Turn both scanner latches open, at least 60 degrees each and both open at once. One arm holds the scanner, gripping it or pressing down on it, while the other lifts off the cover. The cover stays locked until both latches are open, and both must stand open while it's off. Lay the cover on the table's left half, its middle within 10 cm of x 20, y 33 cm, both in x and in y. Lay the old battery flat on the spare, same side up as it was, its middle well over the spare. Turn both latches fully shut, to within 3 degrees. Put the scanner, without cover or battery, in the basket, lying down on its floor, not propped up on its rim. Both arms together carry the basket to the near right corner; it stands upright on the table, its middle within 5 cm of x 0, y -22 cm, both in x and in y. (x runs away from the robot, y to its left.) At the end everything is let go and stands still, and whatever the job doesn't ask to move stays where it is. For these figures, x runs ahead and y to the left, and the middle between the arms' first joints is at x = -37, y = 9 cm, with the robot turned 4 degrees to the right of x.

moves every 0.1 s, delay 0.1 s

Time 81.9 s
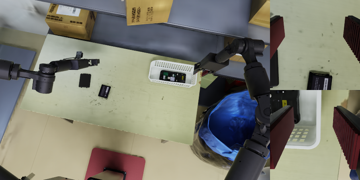C572 R586781358488599509597513482041e604671274 L445769372529584546596473488061e340674329

R502499500
hold
hold
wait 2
L504499502e502501501
L514497507501501499500e510503503
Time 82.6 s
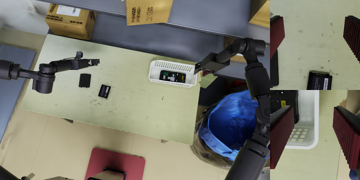C572 R587780358488599509597513482041e605671273 L446769372529584546596473488061e342674329

L529494511503503498500e519506505
L543491514504504498500e529511506
L555490516505504497500e538516507
L565491514504504495500e544521506
L571493510503504494500e548525503
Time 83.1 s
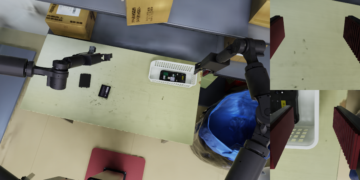C572 R587780358488599509597513482041e605671273 L469764380537578550593469480061e356681331

L574498504502503494500e552530500
L572503499501502494500e554534495
L569511494499502495500e553537491
L562519489497501496500e551538486
L554526485495499496500e547539482
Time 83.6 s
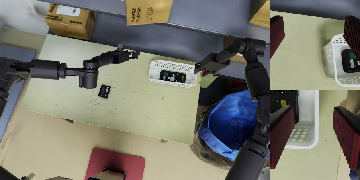C572 R587780358488599509597513482041e605671273 L505766381546574550589460476061e381697328

L545532482494499497500e542538479
L535537480494498499500e536534477
L525538481494498500500e530529478
L519535481495499500500e523525480
L512528484496499500500e516518484
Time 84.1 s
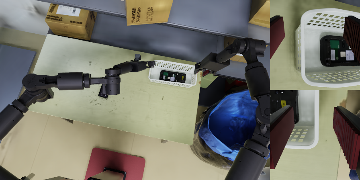C572 R587780358488599509597513482041e605671273 L522783373547577544588456483061e399713319

L507517489497499501500e510510490
L503507495e505504495
L501502498
hold
hold
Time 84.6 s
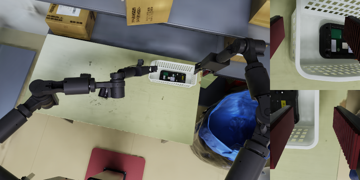C572 R587780358488599509597513482041e605672273 L524787370546578542589456485061e402717315

hold
R500504500 L499505499500501500494
R500509500 L497511498500502500494
R501510500 L496513498500502500488
R500509500 L496513498500502500488
R500510500 L496514499500502500488
R500509501 L496513499500502500494
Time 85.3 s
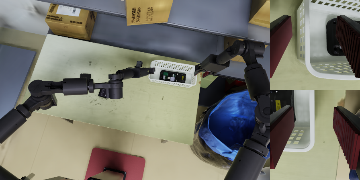C572 R588785358488599509597513481041e605673274 L522793369547578541588456482042e401720315

R499511501 L500512501
R498512501 L505511504
R498512500 L506509505
R499511500 L505508503
R499507500 L503505501
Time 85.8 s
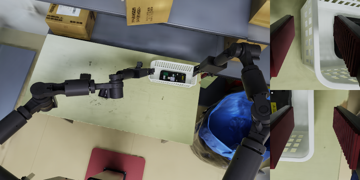C572 R587790358488599509597513481041e604676275 L523799371548578541588457480041e402722314

R499506501 L503505501
R499507501 L504506503
R499508500 L504506503
R499507500 L503505502
R499503500 L502503500
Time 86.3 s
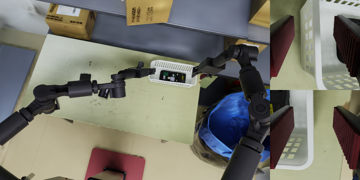C572 R587794359488599508597513481041e604678276 L525802372547578540588457480041e404723311

hold
R500500500499500500494 L500500500500500500494
R500501500499500500494 L500500500500500500494
R500501501500500500488 L500500500500500500488
R500500500500500500488 L500500500500500500488
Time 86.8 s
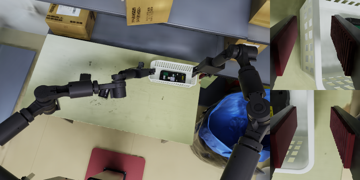C572 R587794359488599508597513481032e603679276 L525802372547578540588457481033e405723311

R500500500500500500488 L500500500500500500488
R500500500500500500488 L500500500500500500488
R500500500500500500489 L500500500500500500488
R500500500500500500490 L500500500500500500490
R500500500500500500494 L500500500500500500492
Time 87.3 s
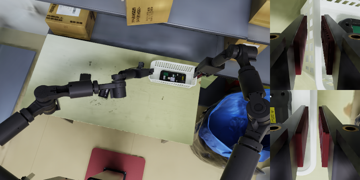C572 R586794359487599508597514481007e603679276 L525802372547578540588457480014e405723311

R500500500500500500495 L500500500500500500495
L500500500500500500495
L500500500500500500504
hold
R500495500500499500504 L500495500
R500490500 L500490500
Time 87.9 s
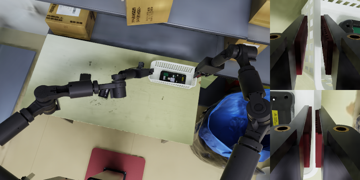C572 R585794359487599508597515481003e603678276 L525802372547578540588457480013e405722311

R500487500 L500487500
R500485500 L500485501e497488507
R500488501 L501488500e498488506
R500494501 L501493501
L500498501
